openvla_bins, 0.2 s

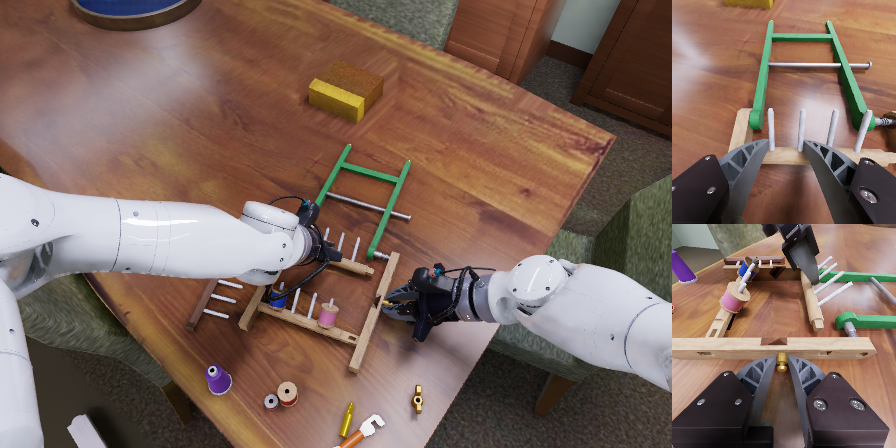R 98 146 864, -71 16 68, 36 -75 55, 13. L -42 41 921, 21 5 98, 93 29 -22, 36. Camera 804, 0 -59 -81

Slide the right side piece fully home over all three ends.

126 128 128 128 128 128 0 128 128 128 128 128 128 0
